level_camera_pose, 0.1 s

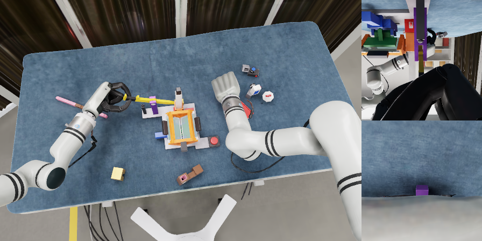R 159 755 377, 1 100 -1, -31 1 95, 14, tips -16 99 104, -34 113 132, -30 86 77, -42 86 60, -61 81 54. L -151 639 316, 97 17 14, -14 -1 99, 7, tips 7 96 104, 32 107 136, 31 83 84, 45 84 67, 61 81 58. Camera 760, 0 93 36, 100 0 0
R540689344501600499469501595014t500500500i500500500m500500500r500500500l500500500 L462660329597517514486499599007t500500500i500500500m500500500r500500500l500500500

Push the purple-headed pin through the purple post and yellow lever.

R540686344500600499468501595000 L462660329597517514486499599000
